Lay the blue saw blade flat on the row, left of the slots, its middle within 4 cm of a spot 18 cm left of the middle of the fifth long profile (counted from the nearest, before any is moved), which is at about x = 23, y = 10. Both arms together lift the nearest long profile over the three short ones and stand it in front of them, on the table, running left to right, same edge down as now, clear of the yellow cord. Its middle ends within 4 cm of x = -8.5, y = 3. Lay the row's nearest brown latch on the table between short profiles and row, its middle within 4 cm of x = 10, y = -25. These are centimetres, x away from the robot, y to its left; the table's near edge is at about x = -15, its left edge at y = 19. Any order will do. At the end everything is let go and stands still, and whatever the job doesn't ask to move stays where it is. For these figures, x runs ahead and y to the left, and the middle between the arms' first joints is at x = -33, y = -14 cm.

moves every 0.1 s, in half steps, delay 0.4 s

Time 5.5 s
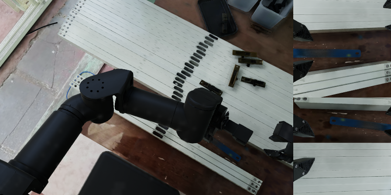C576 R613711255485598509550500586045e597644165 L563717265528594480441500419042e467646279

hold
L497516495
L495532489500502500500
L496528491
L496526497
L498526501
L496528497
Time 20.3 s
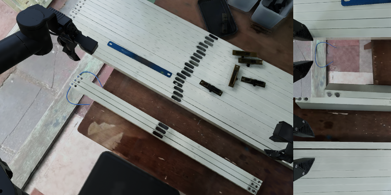C576 R613711255485598509550500587045e597644165 L428724350500600501450501413044e384632280

L499508498
L497512495
L497514493
L496516491
L495518489
L496516491
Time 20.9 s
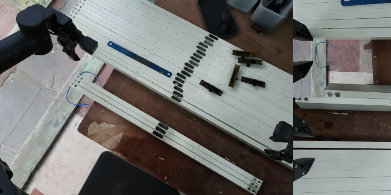C576 R613711255485598509550500587045e597644165 L428724351501600501450501413044e384632280

L498512490
L498510490
L498508492
L498508492
L498508492
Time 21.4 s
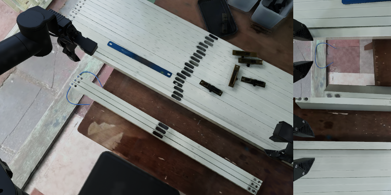C576 R613711255485598509550500587045e597644165 L427725350501600502450502413044e384632280

L498508492
L498508492
R496500491 L498508492
R489500481499500503500 L498508492
R491510485 L498508492
R497520495 L498508492
R497542499 L498508492
R497562499 L498508492
R496546497 L498508492
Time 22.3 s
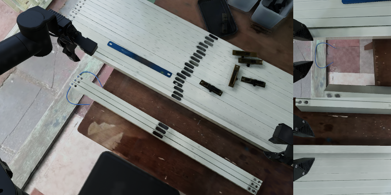C576 R612712253485598509550500586045e597644164 L427725350501600502450502413044e384632280

R496522497 L498508492
R498510501 L498508492
R498508501500500500460 L498508492
R497506499500500500460 L498508492
R497504499500500500466 L498508492
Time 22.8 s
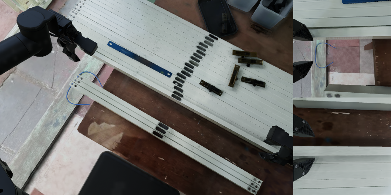C576 R612720253484598509550500586045e596646164 L427725350501600502450502413044e384632280

R497502499500500500483 L498508492
R497502499500500500483 L498508492
R497502499498498501483 L498508492
L498496492
L498484492496500502500
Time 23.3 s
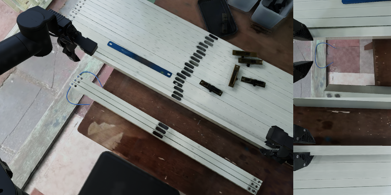C576 R612721253485598509551500586018e596647164 L427725350501600502450502413044e384632280

R493502490 L501486493
R491500485 L505492497
R490500478 L505496497
R491498480 L504496500
R492498482 L503498501
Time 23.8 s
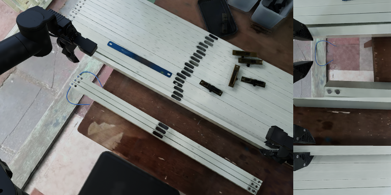C576 R611721252484598508550501587018e596646163 L427724349500600500450499413045e384632280

R493498486
R498496492
R498496492
R496498491
R495498489
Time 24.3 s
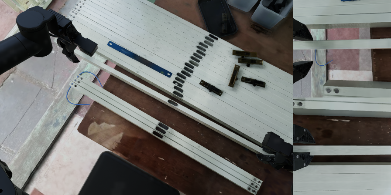C576 R608722247484598508550501587018e596645159 L427724348500600500450500413045e383632280

R495498489
R499496494
R502496499
R502498504
R502498504
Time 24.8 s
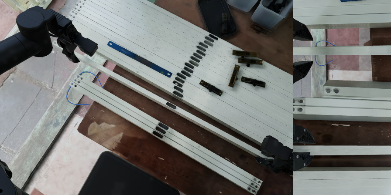C576 R607722245484598508550501587018e597644156 L427724348500600500450500413045e383632280

R504498503
hold
hold
hold
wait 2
L498508496
